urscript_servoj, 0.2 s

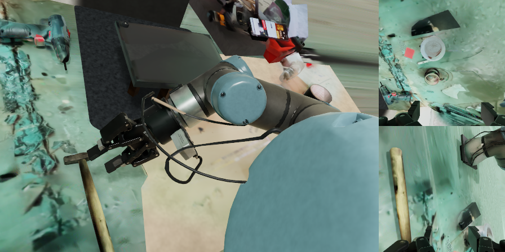R joints 68 -95 129 -88 -51 -37, 341 -119 138, -18 75 -63, 5 65 76, 55. L joints 71 -126 111 -104 -83 -17, 378 353 422, 49 -3 -87, 1 100 -3, 88. Camera 1 5 708, 54 -42 -73, -25 -91 34
servoj([1.1911, -1.6605, 2.2534, -1.5437, -0.8921, -0.6450]) # right
rq_move(95) # right
servoj([1.2457, -2.1993, 1.9348, -1.8065, -1.4432, -0.2915]) # left
rq_move(0) # left

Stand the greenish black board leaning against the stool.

servoj([0.9277, -1.6178, 2.3663, -1.3437, -0.4911, -0.9646]) # right
rq_move(94) # right
